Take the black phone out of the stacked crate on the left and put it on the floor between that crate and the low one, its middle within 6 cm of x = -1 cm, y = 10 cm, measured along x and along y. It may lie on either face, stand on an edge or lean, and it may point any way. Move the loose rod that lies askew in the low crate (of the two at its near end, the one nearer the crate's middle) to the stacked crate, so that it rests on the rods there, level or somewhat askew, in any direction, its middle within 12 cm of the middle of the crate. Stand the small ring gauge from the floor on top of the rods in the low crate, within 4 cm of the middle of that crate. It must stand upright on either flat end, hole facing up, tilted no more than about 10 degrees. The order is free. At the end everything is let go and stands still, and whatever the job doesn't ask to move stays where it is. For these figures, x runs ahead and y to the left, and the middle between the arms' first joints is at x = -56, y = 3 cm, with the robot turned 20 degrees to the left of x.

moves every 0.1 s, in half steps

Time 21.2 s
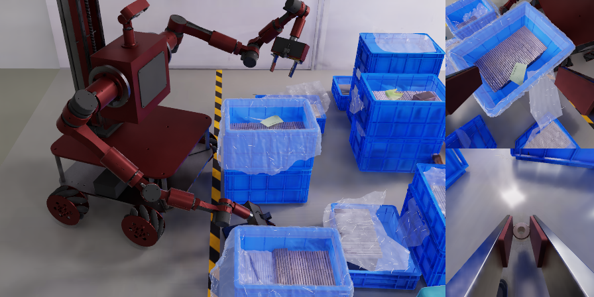C534 R560851615573566519524501403019e433778585 L567723732466582455421501561094e537714784

R501396490
R499386476496504498490
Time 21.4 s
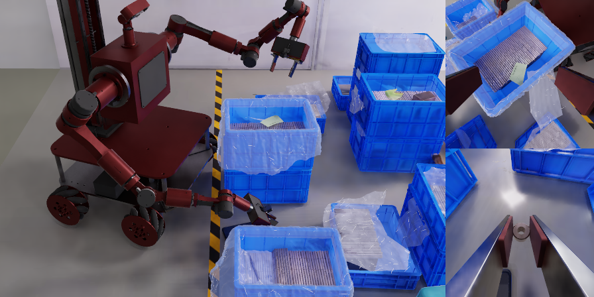C534 R560839614573565518523501403019e430778580 L567723732466582455421501561094e537714784

R498382466498508498490
R497388450500512500490
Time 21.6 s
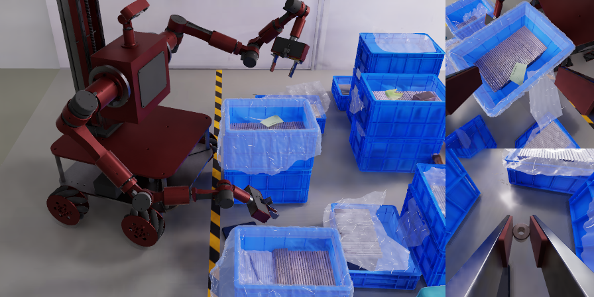C534 R559826610574565515520501402019e429778576 L567723732466582455421501561094e537714784

R499392436500516500490
R500398424498518500490
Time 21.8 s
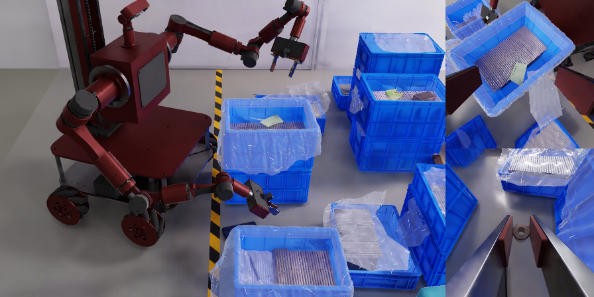C534 R559818605574566512515501401019e429778574 L567723732466582455421501561094e537714784

R502404416498520500490e505488480
R509426400500520500490e507484476
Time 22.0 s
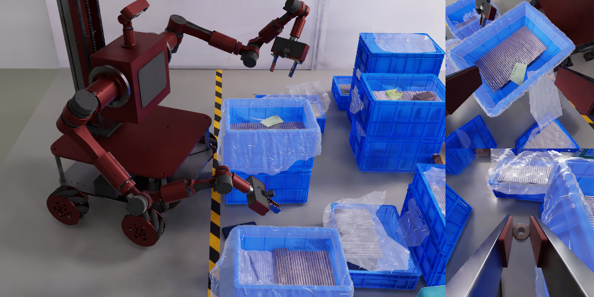C534 R559807596575566506508500400019e429776571 L567723732466582455421501561094e537714784

R514450389500518500490
R518474377498514498490
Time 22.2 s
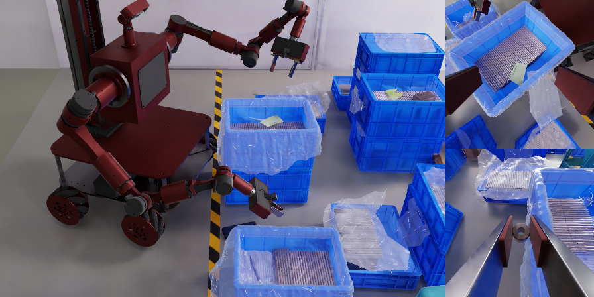C534 R561802584575566501501500400019e431774567 L567723732466582455421501561094e537714784

R523492373500514498490
R524508377500514500490
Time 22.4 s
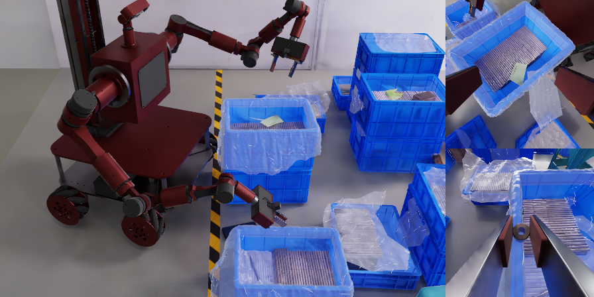C534 R564802567575566496495500400019e432771562 L567723732466582455421501561094e537714784

R524518383500510500490
R519548407500508500490
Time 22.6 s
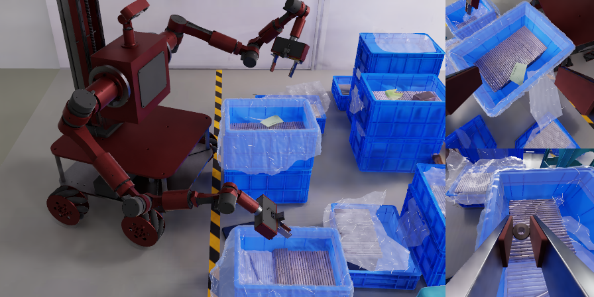C534 R567804555576565493492500400019e433768559 L567723732466582455421501561094e537714784

R516572429500506500490e510494507
R513582451
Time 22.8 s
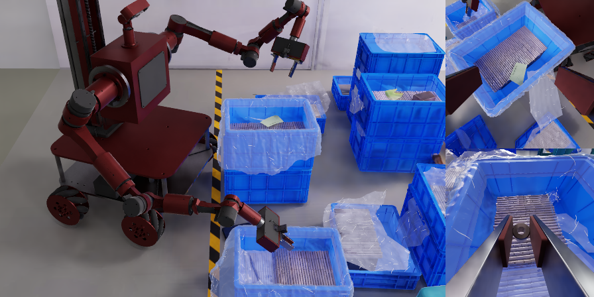C534 R568813547575566492490499400019e434768560 L567723732466582455421501561094e537714784

R510584468
R507564480
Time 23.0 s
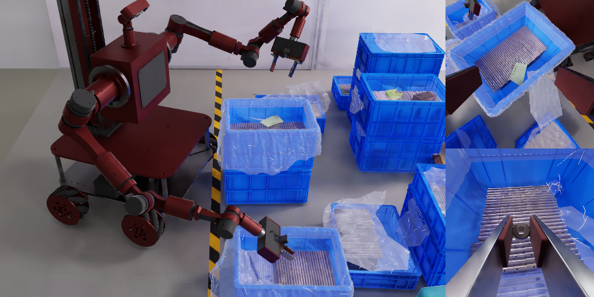C534 R569822544575566492490499400019e435767561 L567723732466582455421501561094e537714784

R505542486
R502520492
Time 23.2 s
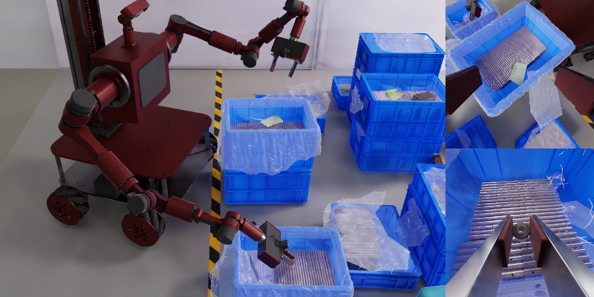C534 R569825543575566492490500401019e436767562 L567723732466582455421501561094e537714784

R500504498
hold
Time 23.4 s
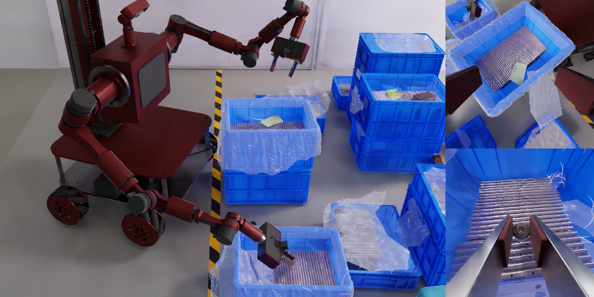C534 R569826543575566492490500401019e437767562 L567723732466582455421501561094e537714784

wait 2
R489508487
R475518473
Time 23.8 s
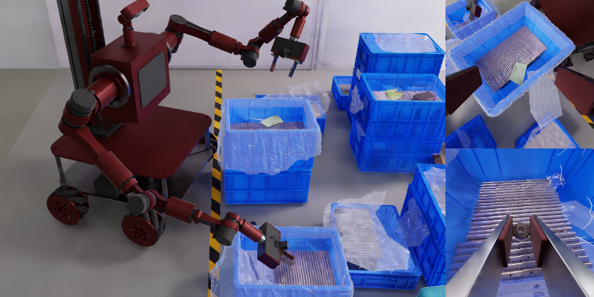C534 R568826542575565492490500400019e436767561 L567723732466582455421501561094e537714784

R481522479
R494520492
